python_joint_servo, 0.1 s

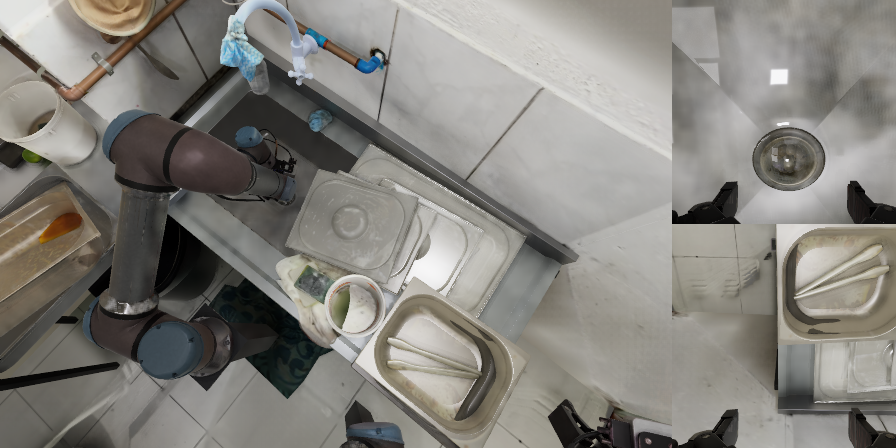R joints 46 -128 110 -94 -71 -40, 372 -342 429, 49 -1 -87, 0 100 -1, 88. L joints 106 -33 103 -155 -107 108, 527 500 -225, -1 -30 -95, 100 0 -1, 88. Camera 251 37 998, 23 18 -96, 61 -79 0
right.servo_j([0.795, -2.228, 1.926, -1.648, -1.231, -0.699])
right.gripper.move(0.088)
left.servo_j([1.856, -0.579, 1.805, -2.706, -1.862, 1.877])
left.gripper.move(0.088)

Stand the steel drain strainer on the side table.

left.servo_j([1.855, -0.567, 1.801, -2.715, -1.862, 1.877])
left.gripper.move(0.047)
